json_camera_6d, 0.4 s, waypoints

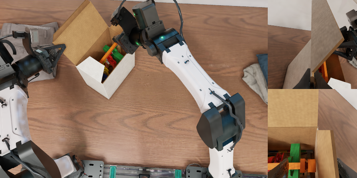R -46 -188 793, -60 -23 77, 59 -77 23, 55. L -228 -132 724, 69 -56 45, 68 30 -67, 3. Camera 921, 0 -30 -96
{"right": {"position": [-0.046, -0.188, 0.793], "rotation": [-0.543, -0.593, -0.594, 0.591, -0.773, 0.231], "gripper": 0.055}, "left": {"position": [-0.228, -0.132, 0.724], "rotation": [-0.244, -0.770, -0.590, 0.680, 0.298, -0.670], "gripper": 0.003}}

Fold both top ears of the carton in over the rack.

{"right": {"position": [-0.050, -0.179, 0.816], "rotation": [-0.559, -0.611, -0.561, 0.591, -0.768, 0.247], "gripper": 0.056}, "left": {"position": [-0.228, -0.132, 0.724], "rotation": [-0.253, -0.767, -0.590, 0.675, 0.297, -0.675], "gripper": 0.000}}
